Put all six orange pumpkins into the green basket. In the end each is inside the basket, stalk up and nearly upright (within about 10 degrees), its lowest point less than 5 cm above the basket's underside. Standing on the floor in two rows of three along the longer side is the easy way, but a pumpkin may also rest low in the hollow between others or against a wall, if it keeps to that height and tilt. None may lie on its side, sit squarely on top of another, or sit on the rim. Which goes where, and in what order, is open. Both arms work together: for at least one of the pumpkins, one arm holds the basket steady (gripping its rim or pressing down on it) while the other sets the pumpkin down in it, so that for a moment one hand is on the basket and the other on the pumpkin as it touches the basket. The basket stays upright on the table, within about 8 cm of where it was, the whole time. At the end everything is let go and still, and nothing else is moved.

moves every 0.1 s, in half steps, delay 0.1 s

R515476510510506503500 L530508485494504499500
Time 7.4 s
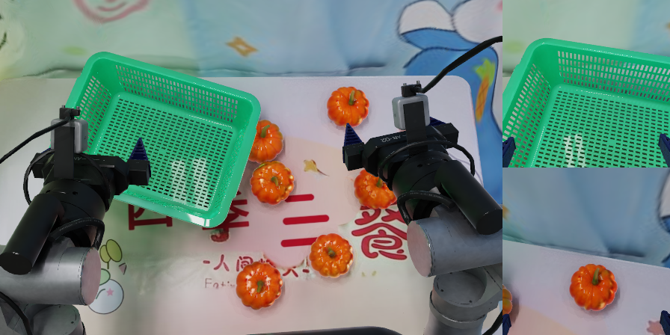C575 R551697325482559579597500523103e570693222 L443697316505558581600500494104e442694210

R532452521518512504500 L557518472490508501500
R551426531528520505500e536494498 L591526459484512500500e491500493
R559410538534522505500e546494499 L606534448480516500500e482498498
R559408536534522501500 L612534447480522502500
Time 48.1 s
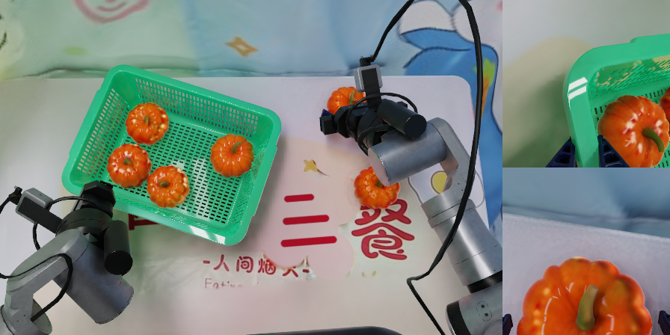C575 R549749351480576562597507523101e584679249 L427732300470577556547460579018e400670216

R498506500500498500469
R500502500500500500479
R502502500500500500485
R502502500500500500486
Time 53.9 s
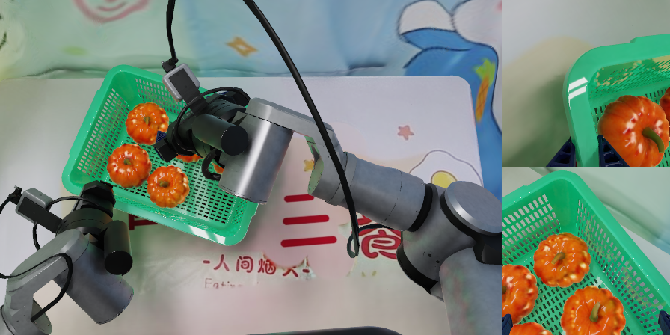C575 R472712330451573547576510564101e563664270 L427732300470577556547460579018e400670216

R559514476489504507500e531566447
R584516480489506505500e537570433
R616522483492510503500e540572418
R646532484492516501500e544570404
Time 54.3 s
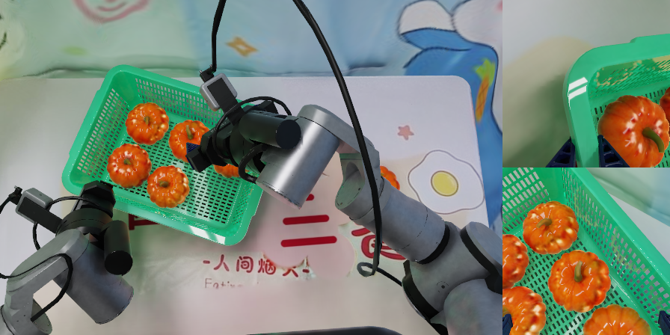C575 R486715326450575543577515562101e569675259 L427732300470577556547460579018e400670216

R673544477490520497500e541562394
R696550465491522491500e539552387
R706554448489524485500e536540385
R704552434490524481500e529528390
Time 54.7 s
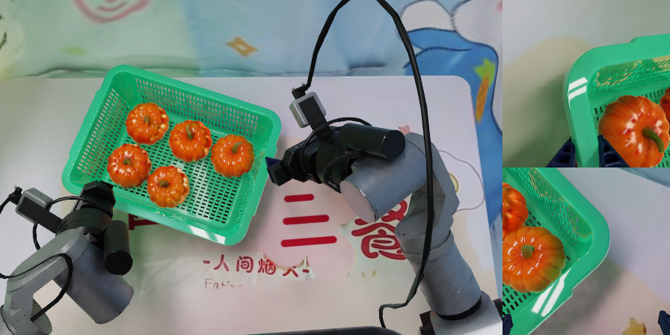C575 R528726318462582544586513549101e578687236 L427732300470577556547460579018e400670216

R686544424490522481500e524518398
R661534422490518481500e519508413
R621522434491512485500e512504437
R570510459495508491500e506500462
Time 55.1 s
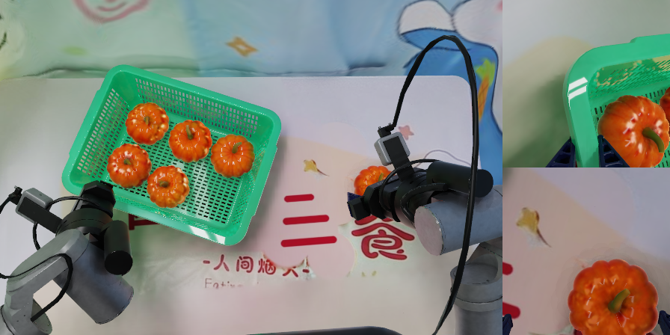C575 R561734303479588541593504538101e582690219 L427732300470577556547460579018e400670216

R528504483498504496500e501500486
R506500497
hold
hold
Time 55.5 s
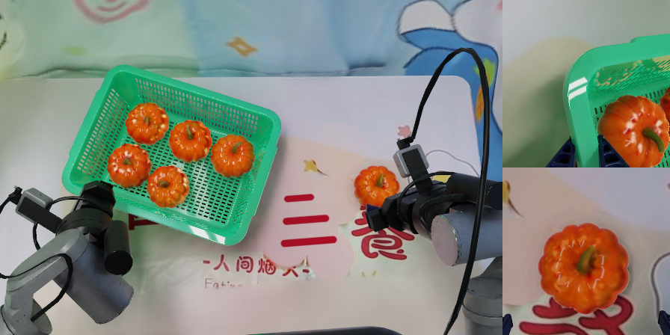C575 R565734301481589541593503536101e583690218 L427732300470577556547460579018e400670216

hold
R495522512488500495500
R490546523479500492500
R483548524480500494500e516486566
R488544519484500494500e523484551
R494536516490498495500
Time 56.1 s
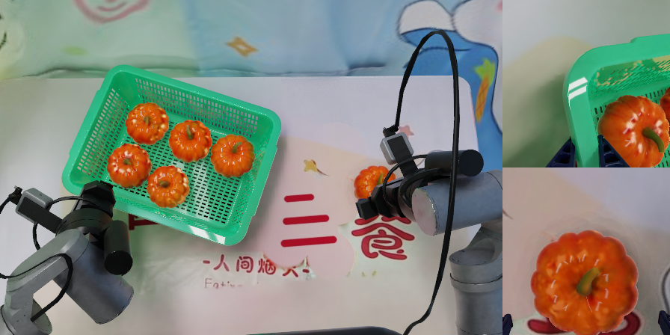C575 R563742305485594530594503535101e583689225 L427732300470577556547460579018e400670216

R493530513494500497500
R495526512
R493522509e509492515
R495518508e515492512
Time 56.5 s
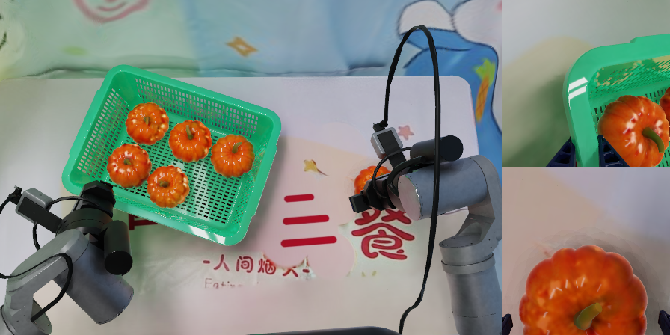C575 R561748308487595527594503535101e583688230 L427732300470577556547460579018e400670216

R499516506
R498510502498500500469
R498504500498500500469
R498500500498500500479
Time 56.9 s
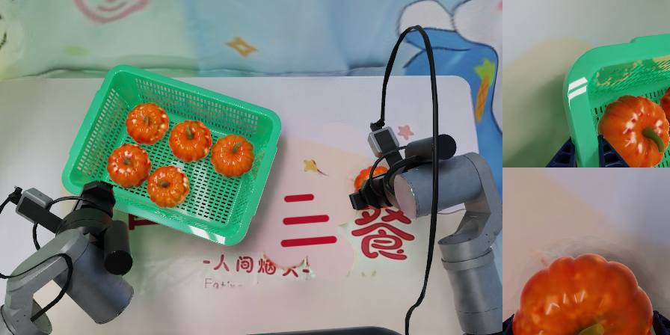C575 R561750309487596527594503535086e585687231 L427732300470577556547460579018e400670216

R500500500498500500485
R500502500500500500485
R500502500500500500485
R482478498500492500490
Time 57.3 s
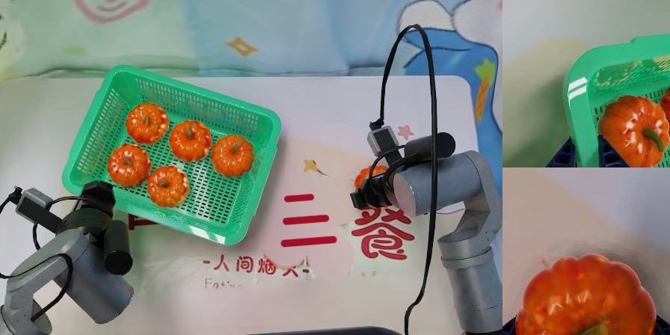C575 R561750309487596526594503535086e585687233 L427732300470577556547460579018e400670216

R466454497500486500490
R440430496502472502490
R425422490502460500490
R416420492502454500490e513472554
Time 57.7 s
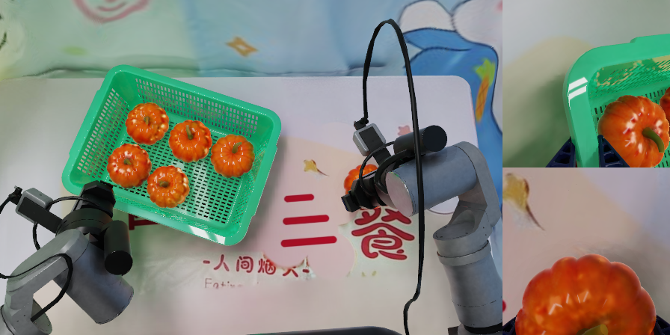C575 R550738306482596522585504552085e584685237 L427732300470577556547460579018e400670216

R415424488502454500490e516464562
R417434490502454498490
R411442489502452500490
R408452493502452500490e479464566
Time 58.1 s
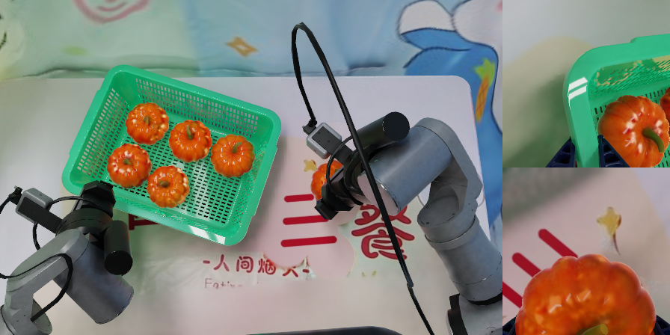C575 R532724304475596515563504578085e583679249 L427732300470577556547460579018e400670216

R406462495500452500490e477456570
R407472501500454500490
R403478500500454500490
R399486502500454500490
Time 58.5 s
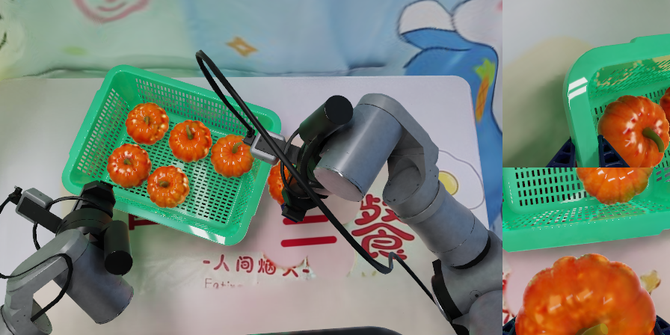C575 R512718302471596506532504595085e575671262 L427732300470577556547460579018e400670216

R399492504500454500490e444446557
R399498504500454500490e442438555
R405502509502454498490
R409502505500458498490
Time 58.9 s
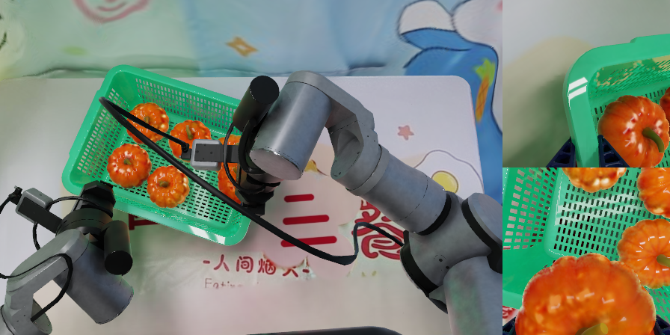C575 R491717303470595495497504600085e561662271 L427732300470577556547460579018e400670216

R417502506500462498490
R455502506500480500490e458462516
R490500503e495480510
R507502507
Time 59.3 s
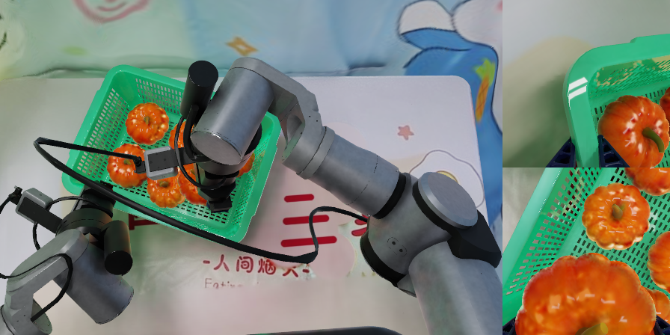C575 R480718303472595490481504598085e550656274 L427732300470577556547460579018e400670216

hold
hold
R509532493
R518564482
R520580478
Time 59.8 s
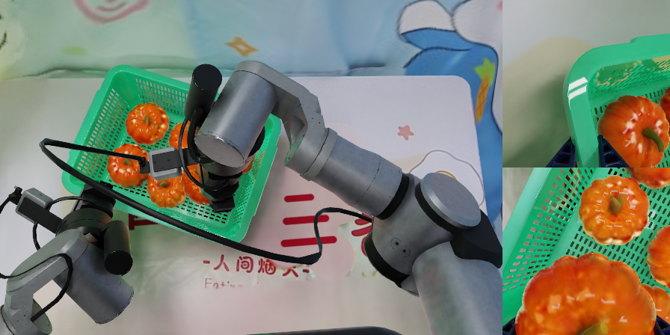C575 R481722303472595491481504598085e552657273 L427732300470577556547460579018e400670216

R514576483
R507566493e505512492
R500560498e494504497
R497548508
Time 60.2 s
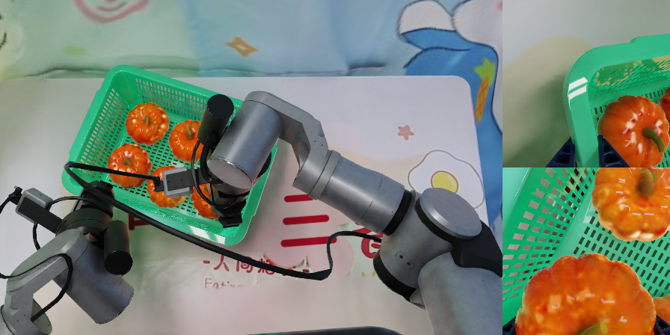C575 R483738300472595491481504598085e554663270 L427732300470577556547460579018e400670216

R491540507
R491532507
R493528507
R495522506
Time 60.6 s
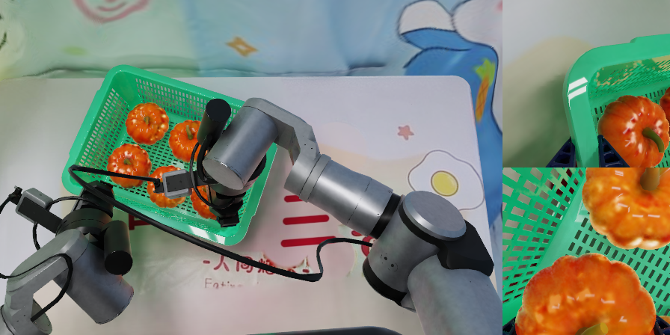C575 R482745302472595490481504598085e550664269 L427732300470577556547460579018e400670216

R495520506
R495516506e489486507
R496514504e491486509
R503508506502500498514 L500500500500500500523
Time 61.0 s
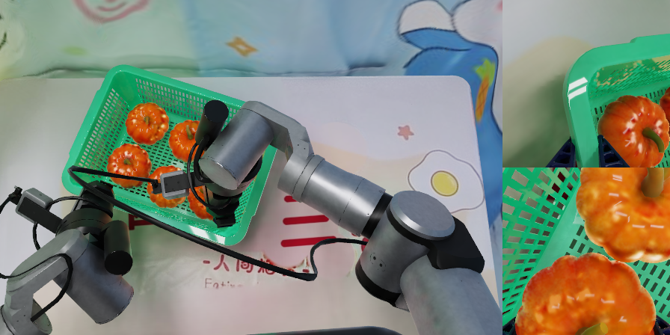C575 R480748302472595491481504598085e547663269 L427732300470577556547460579018e400670216

R500504502500500498507 L500500500500500500523
R498500500 L500498500500500502516
hold
L502496504
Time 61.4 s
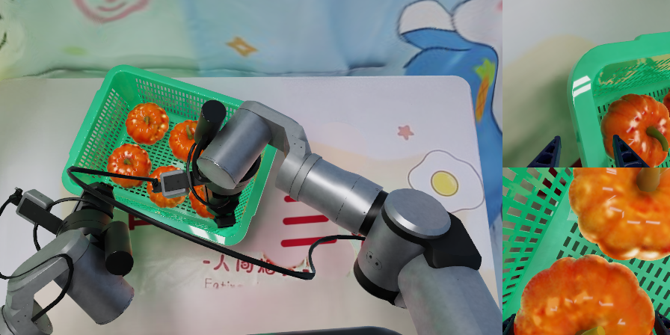C575 R480749303472596491481504598092e546662270 L427733300470577556547461579039e400670216

L500496504
hold
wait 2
R503478506 L503490494
R507456515 L507480487
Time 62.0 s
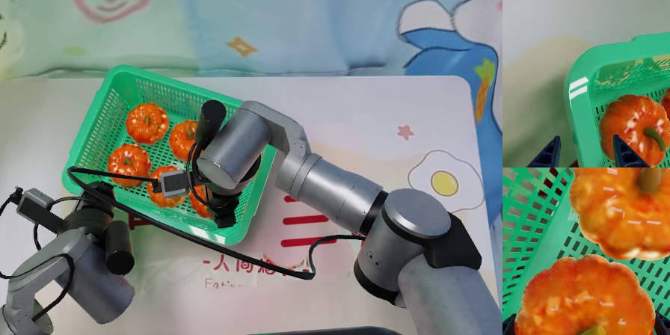C575 R481747302473596490481505598092e548661271 L428732300470577556548461579039e400670216

R506420523502504504500 L512468477
R504396522501508506500 L513460471
R493386513501520512511 L509456471500500498540
R482386502500532518511 L502454476500500500540
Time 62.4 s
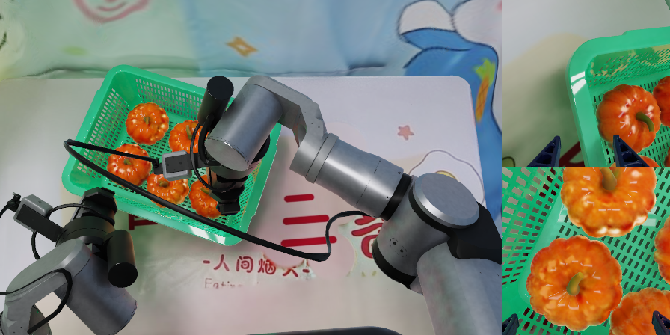C575 R482728307468595493490504599095e555657274 L430724295470577557548461579053e399669215

R485404505504536522508 L497474486500498500540
R491420513506538523500 L500492496500500498531
R494434520506538523500 L498500498500500500518
R494436523506538523500 L498502498500498500507
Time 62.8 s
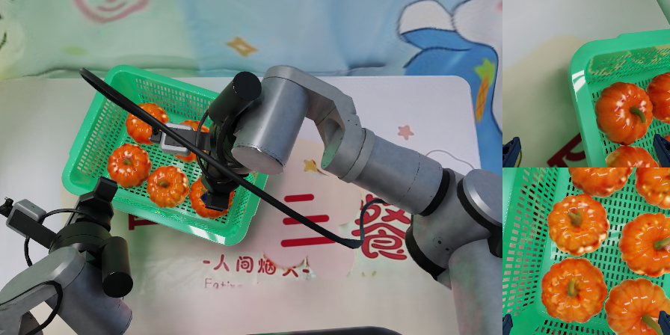C575 R480711309454589507519502598101e565656275 L430720293470577557548461578101e397667215

R497464512505522513500 L500504498
R498488504504504504500 L500504498
hold
hold
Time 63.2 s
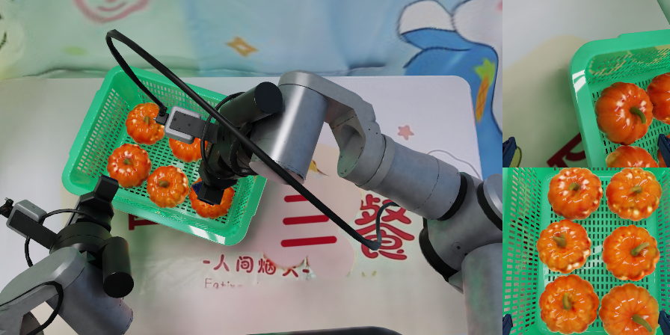C575 R480706311450586513528502596101e569657274 L430720293470577557548461579102e398668215

hold
hold
hold
hold
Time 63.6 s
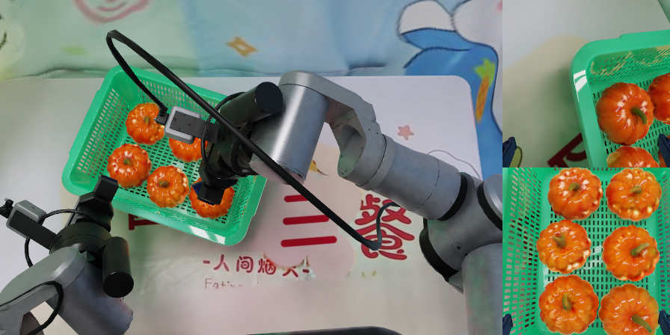C575 R480707311450586513528502596101e569657274 L430720293470577556547461579102e398668215

hold
hold
hold
hold
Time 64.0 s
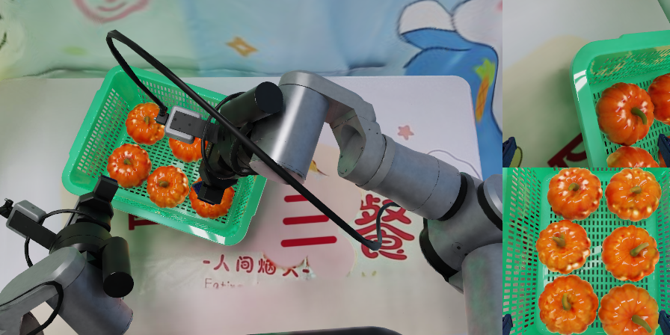C575 R480707311450586513528501596101e569657274 L430720293470577556547461579102e398668215

hold
hold
hold
hold
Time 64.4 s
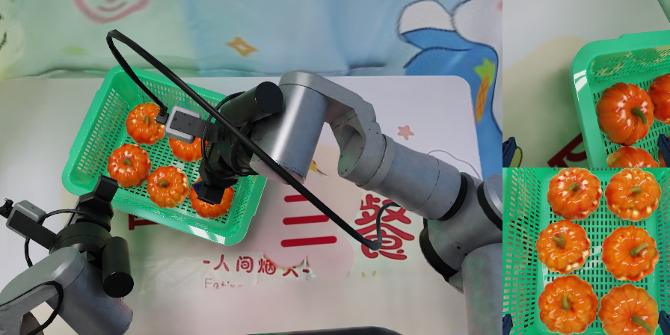C575 R480707311450586513528501596101e569657274 L430720293470577556547461579102e398668215

done
